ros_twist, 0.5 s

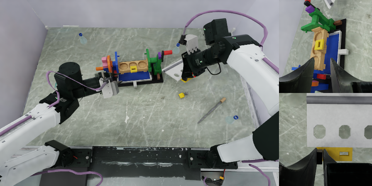R 330 -187 154, 26 46 -85, 60 -77 -23, 10. L 297 85 181, 43 -86 -26, -78 -21 -60, 28. Camera 1 -1 720, 39 1 -92, 1 -100 0

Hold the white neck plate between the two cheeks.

right_twist: {linear: {x: -0.082, y: 0.155, z: 0.073}, angular: {x: -0.08, y: 0.18, z: -0.56}}
right_gripper: {position: 0.000}
left_twist: {linear: {x: -0.049, y: -0.138, z: -0.012}, angular: {x: 0.29, y: -0.39, z: -0.37}}
left_gripper: {position: 0.026}
